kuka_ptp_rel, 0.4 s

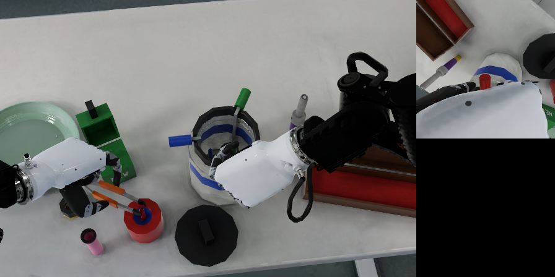R joints 105 -10 -41 70 -140 -37 22, 416 -37 143, 39 -12 -91, -51 79 -33, 36, tips -27 114 187, -32 173 207, -38 125 157, -59 130 148, -79 136 140. L joints -41 42 -29 -74 103 -13 -19, 410 195 99, -25 -47 -85, 87 -49 1, 29, tips 10 116 196, 12 178 203, 23 127 151, 45 133 145, 66 138 140. Camera 82 64 888, 47 -4 -88, -8 -100 0

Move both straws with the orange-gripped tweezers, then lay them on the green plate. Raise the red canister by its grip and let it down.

R: PTP_REL {A1 1.77, A2 -0.80, A3 0.18, A4 1.54, A5 1.16, A6 0.30, A7 0.93}
R: GRIP(42.6)
L: GRIP(34.6)
